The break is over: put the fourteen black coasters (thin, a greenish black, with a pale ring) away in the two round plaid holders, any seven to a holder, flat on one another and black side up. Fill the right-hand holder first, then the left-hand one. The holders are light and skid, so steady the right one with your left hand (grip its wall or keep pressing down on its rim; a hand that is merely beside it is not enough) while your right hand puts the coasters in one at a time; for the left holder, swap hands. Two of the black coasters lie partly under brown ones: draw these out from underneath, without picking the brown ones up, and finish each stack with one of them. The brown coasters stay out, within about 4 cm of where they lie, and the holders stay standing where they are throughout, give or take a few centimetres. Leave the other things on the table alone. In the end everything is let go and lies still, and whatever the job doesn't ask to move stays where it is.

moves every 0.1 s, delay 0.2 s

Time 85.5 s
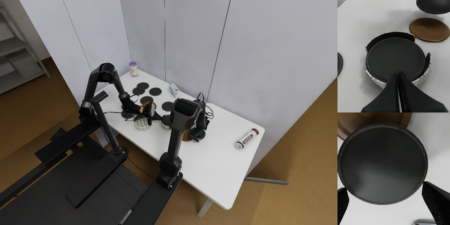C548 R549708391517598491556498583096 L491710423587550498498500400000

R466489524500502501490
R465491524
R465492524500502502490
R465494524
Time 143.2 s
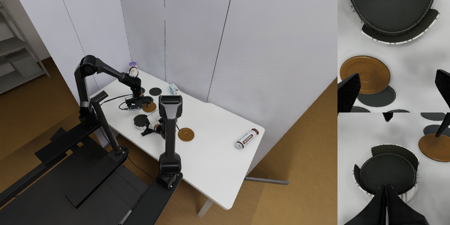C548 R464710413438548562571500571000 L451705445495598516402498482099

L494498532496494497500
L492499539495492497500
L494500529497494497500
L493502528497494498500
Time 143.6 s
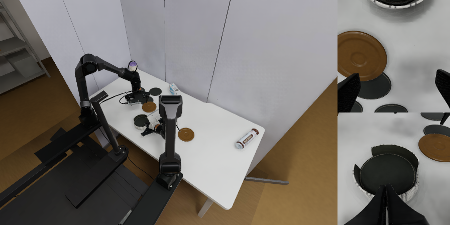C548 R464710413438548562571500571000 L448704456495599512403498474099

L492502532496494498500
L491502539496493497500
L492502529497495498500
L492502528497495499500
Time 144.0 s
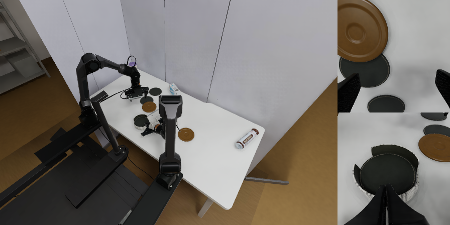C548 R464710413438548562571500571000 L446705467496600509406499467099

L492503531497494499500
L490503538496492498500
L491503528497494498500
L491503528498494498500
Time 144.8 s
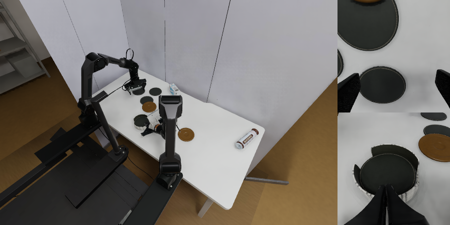C548 R464710413438548562571500571000 L440707489498600504412500452099

L490503531498494498500
L491503533498493498500
L491503529498494499500
L492503523498495499500
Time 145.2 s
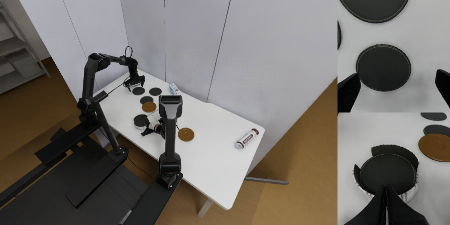C548 R464710413438548562571500571000 L437708500498600503416500446099

L494502519499496499500
L495501515499497498500
L496501513499497498500
L497501510499498498500
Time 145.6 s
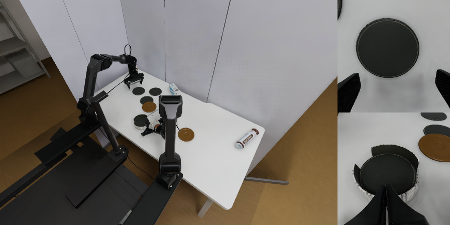C548 R464710413438548562571500571000 L435709509498600502419499441099

L497501509499498499500
L497500509
L497500509499498499500
L496500509
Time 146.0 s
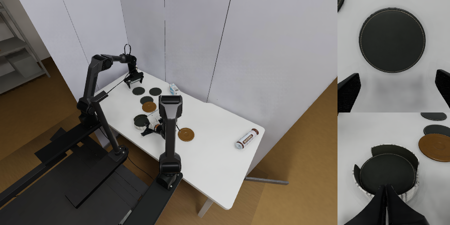C548 R464710413438548562571500571000 L434710512498600502421500439099

L497500506
L498499503
hold
hold
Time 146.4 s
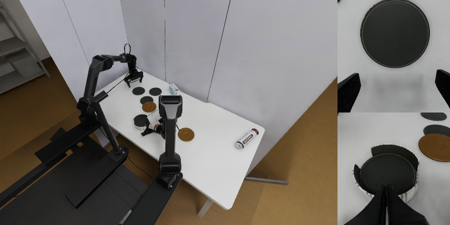C548 R464710413438548562571500571000 L433710515498600501422499438099

hold
L500507500
L500515500499499498500
L501521500
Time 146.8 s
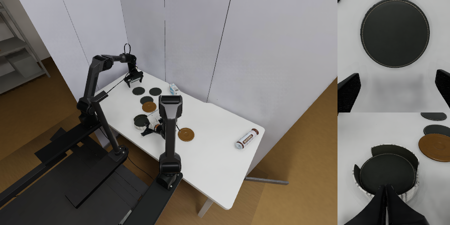C548 R464710413438548562571500571000 L433710515498600501422499438099

L501525500
L502521500
L502517499
L504510495
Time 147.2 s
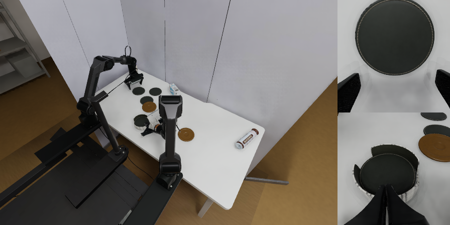C548 R464710413438548562571500571000 L433716514499600500422499437099

L506507492
L508505491
L510503490
L509502493
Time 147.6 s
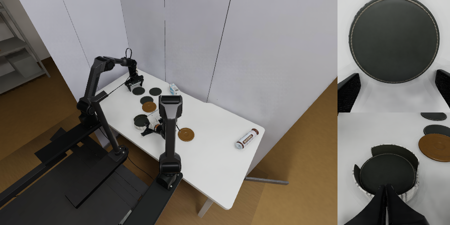C548 R464710413438548562571500571000 L434720513499600499422499437099

L506503495
L503503496501499499481
L502502497501499499481
L502502497500499500487
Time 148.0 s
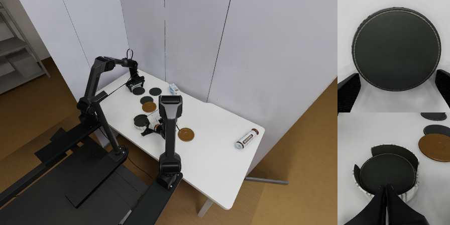C548 R464710413438548562571500571000 L435720512500600500422499437097

L502502497500499500487
L502502497500499500487
L503495498
L502487498
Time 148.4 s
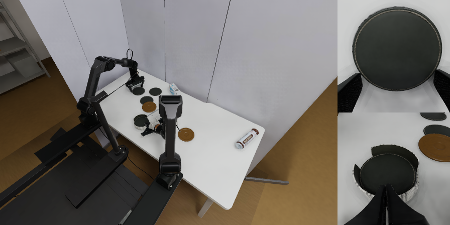C548 R464710413438548562571500571000 L435720512500600500422500437095

L505478486501502500490
L508468476502505500490
L511472465502508500490
L510481459502509501490
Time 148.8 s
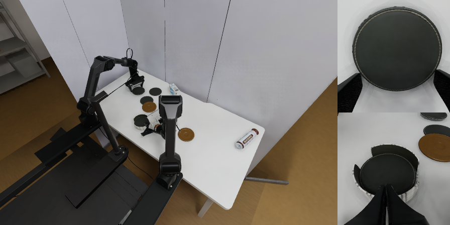C548 R464710413438548562571500571000 L436717509500600500422500438095

L509489458502509501490
L510491460503510501490
L511490461503510500490
L511490462503509500490
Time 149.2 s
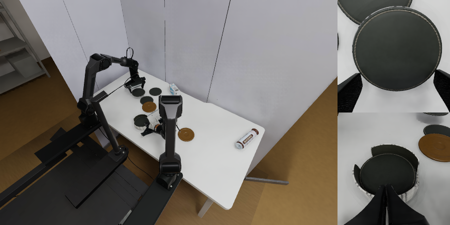C548 R464710413438548562571500571000 L439711495498600500416498447094

L511490461504509500490
L511490460504509500490
L511490461504509500490
L511491461504509499490
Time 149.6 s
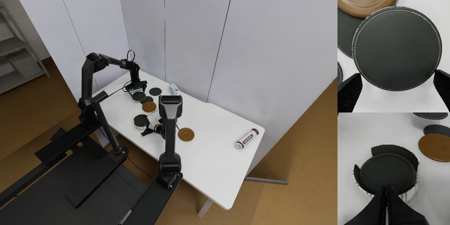C548 R464710413438548562571500571000 L443708482497600502410498456094

L510492461504509499490
L510493461504509499490
L511494460505509500490
L511495460505509500490
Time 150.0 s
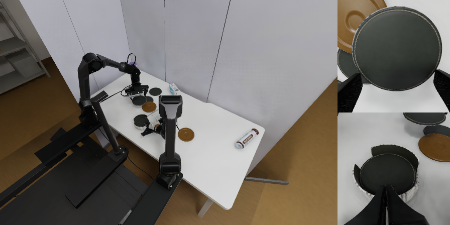C548 R464710413438548562571500571000 L446705468497600505406499467094

L511496461506508500490
L510498461506508500490
L510499463507507499490
L509499468506506499490
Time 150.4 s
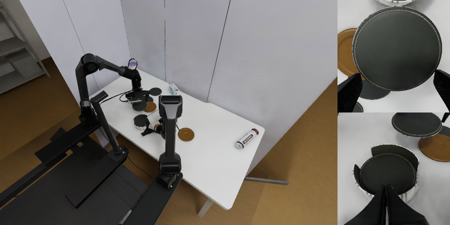C548 R464710413438548562571500571000 L449704454496599509403498477094

L508499474506505498490
L505499485504503498490
L504500488503502498490
L504500488503502499490
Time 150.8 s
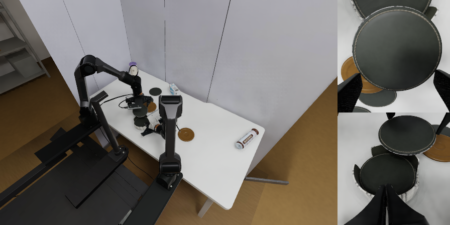C548 R464710413438548562571500571000 L452704444495599515401498484094

L504500487503503499490
L503500488503503499490
L501501490502502499490
L501502491502502500490
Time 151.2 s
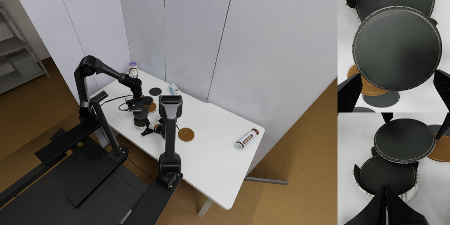C548 R464710413438548562571500571000 L454704440497598518401499487094

L501502491
L501502491502502500490
L500502494
L499502497
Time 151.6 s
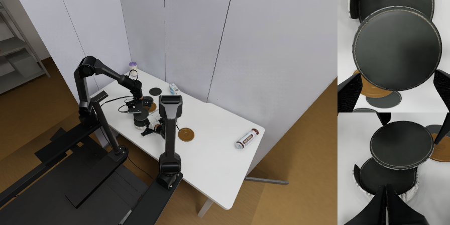C548 R464710413438548562571500571000 L454704437497598520401500489094

L498502499
L498502500
L498502500
L498502500
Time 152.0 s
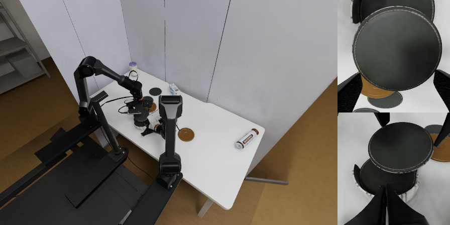C548 R464710413438548562571500571000 L455704436498598521401500489094

L499501499
L499501499
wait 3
L500507497503500500490
L501512494505500501490
L502514490505500500490
L503512487504501499490
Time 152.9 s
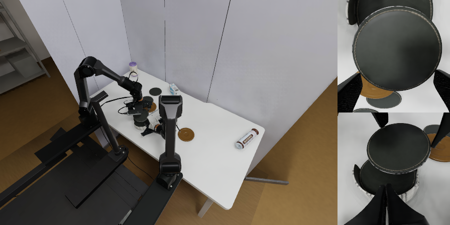C548 R464710413438548562571500571000 L454705435496597523401499489094

L504509486
L504506487
L503504489
L503504489
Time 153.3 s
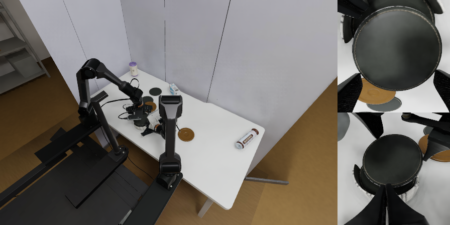C548 R464710413438548562571500571000 L454709431496596527400499490094

L503503491
L503503492
L503502495
L503501497
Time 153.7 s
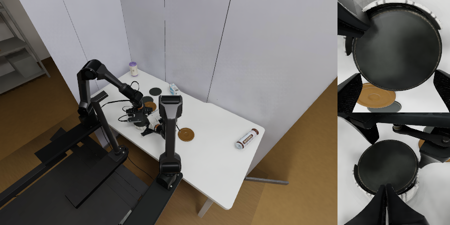C548 R464710413438548562571500571000 L454710428496596528400499490094

L502501497499500499514
L502501497499500499507
L502501497499500499505
L502501498
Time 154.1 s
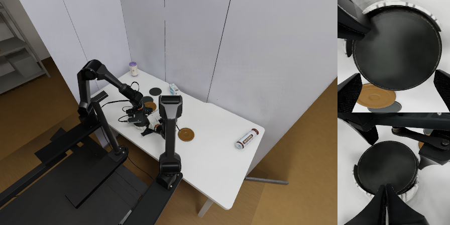C548 R464710413438548562571500571000 L455710428496596528400499490097

L502501498
L502501498
L502495505497500499500
L501489511494499499500
L501483523491494498500
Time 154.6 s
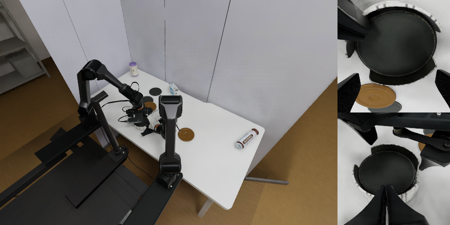C548 R464710413438548562571500571000 L455710428496596528400499490099

L503478532489489497500
L505483532491483497500
L505489529492480498500
L505494526494478498500
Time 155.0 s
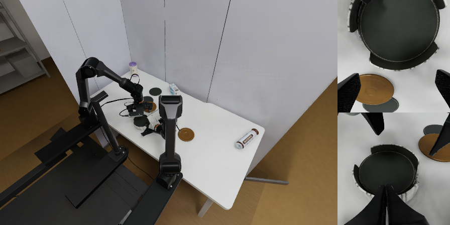C548 R464710413438548562571500571000 L455706435495598519402499482099

L505498526494477498500
L504500526494476498500
L504500526494475497500
L505499526495474497500
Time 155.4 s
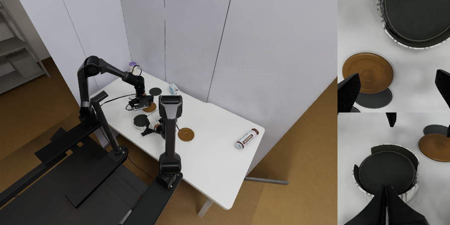C548 R464710413438548562571500571000 L456705445494599511409499459099

L505499526495474496500
L505499526495474496500
L505499526495475496500
L506499526496475496500
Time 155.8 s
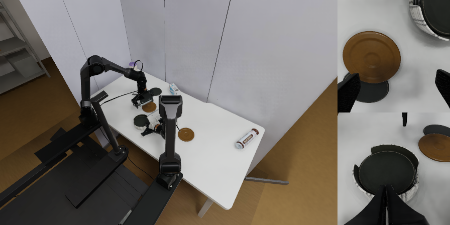C548 R464710413438548562571500571000 L457705453495600505424499435099

L506499527496475496500
L506499527497474496500
L506499527497474496500
L506500528498474496500
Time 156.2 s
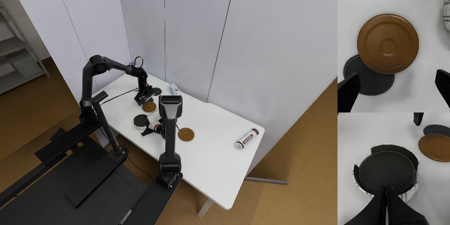C548 R464710413438548562571500571000 L459706462498600500444499417099

L506500528498474496500
L506501528499474497500
L506501528499474497500
L506501529499474497500
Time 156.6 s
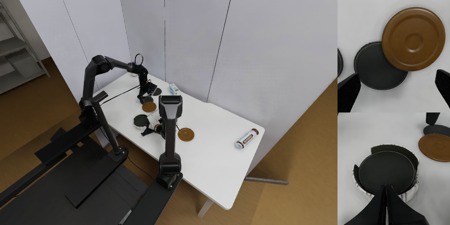C548 R464710413438548562571500571000 L461707471502600499470500405099

L505501529499473497500
L505501529500473498500
L505501529500474498500
L505500529500474498500
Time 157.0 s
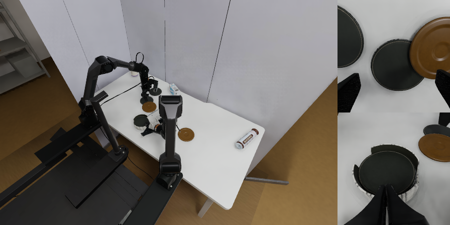C548 R464710413438548562571500571000 L462709480504600500498500400099

L504500529500475498500
L503499521500482498500
L502499519501484498500
L503499518501486499500
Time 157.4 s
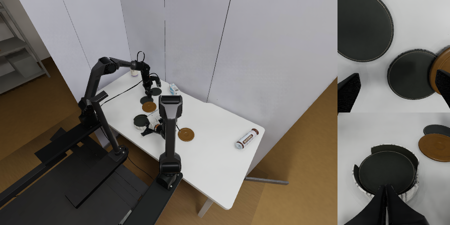C548 R464710413438548562571500571000 L464711489505600501525500403099

L503498519501486499500
L501497517501488499500
L500497514501490499500
L500497513501491499500
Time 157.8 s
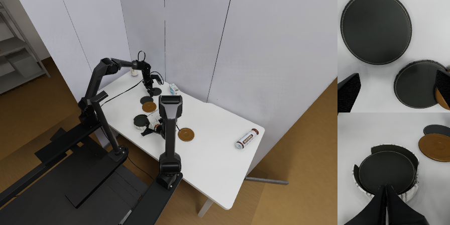C548 R464710413438548562571500571000 L465712493505600502540500408099

L501497513501491499500
L501497514501491499500
L500497514501491499500
L500497511501494499500
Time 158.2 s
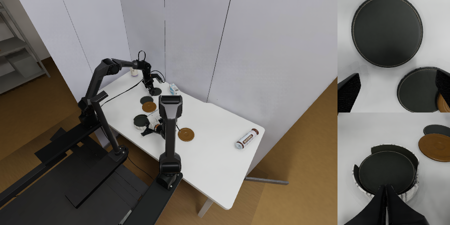C548 R464710413438548562571500571000 L466712496505600503549500413099

L499496508501497499500
L499496506
L499495505
L499495505
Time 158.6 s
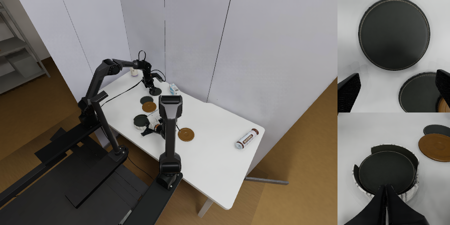C548 R464710413438548562571500571000 L466713498505600503554500416099

L499495505
L499495505
L499495505
L500496505
L500496504
L501497502
L501498501
L501498501
L501498501
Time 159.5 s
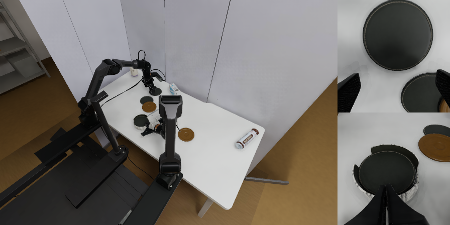C548 R464710413438548562571500571000 L465712499506600504554500416099

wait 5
L500506499499500502500
L501512499498500504500
L500518499497500505500
L500521497496500505500
L502519497497500504500
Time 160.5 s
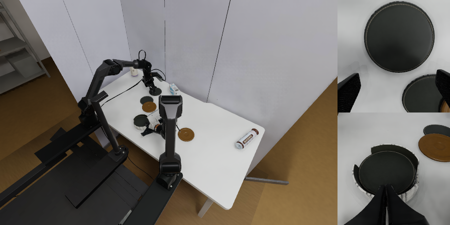C548 R464710413438548562571500571000 L466713500504600503554500416099

L504515498
L507509500
L510505502
L511503503
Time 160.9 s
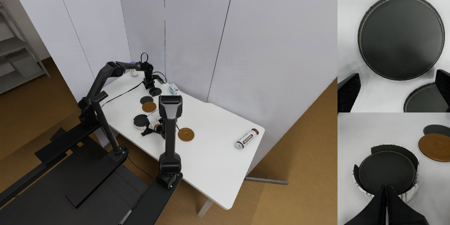C548 R464710413438548562571500571000 L466719500500600500554500416099

L511503503
L508505500
L505506498
L503506497499500500481
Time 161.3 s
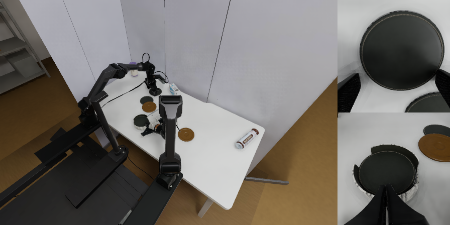C548 R464710413438548562571500571000 L469719502501600501554500416099

L502506496499500500481
L501506497499500501491
L500506497
L500506497
